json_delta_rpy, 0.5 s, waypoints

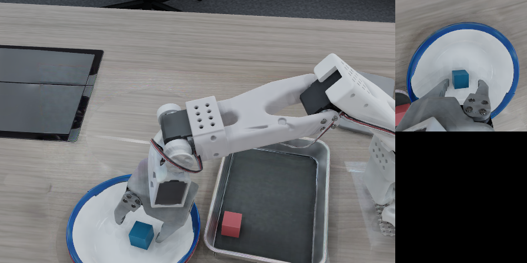R 296 76 27, 20 4 -98, 95 -25 18, 39. Camera 205 378 490, 7 -70 -71, -100 -10 0

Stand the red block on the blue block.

{"arm": {"position": {"x": -32.4, "y": -6.5, "z": 44.0}, "rotation": {"roll": 0.3, "pitch": -1.8, "yaw": 1.4}, "grip": 0.24}}
